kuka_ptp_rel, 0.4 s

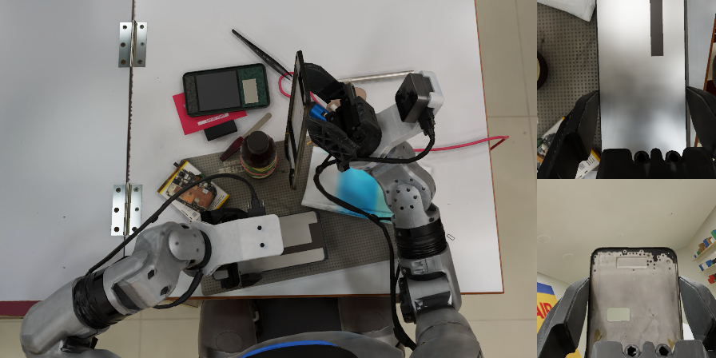R joints -27 -10 -1 -1 74 18 46, 317 -48 278, 32 60 73, 92 -2 -38, 73. L joints -44 54 -39 -44 -38 74 -42, 195 32 43, 5 -57 -82, -100 -5 -2, 72. Camera 88 27 905, 22 -3 -97, -14 -99 0

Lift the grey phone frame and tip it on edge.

R: PTP_REL {A1 -1.89, A2 1.28, A3 -0.19, A4 2.79, A5 0.47, A6 -1.42, A7 1.25}
R: GRIP(60.0)
L: PTP_REL {A1 -1.43, A2 1.46, A3 -1.41, A4 0.98, A5 -3.21, A6 -1.85, A7 2.12}
L: GRIP(58.0)
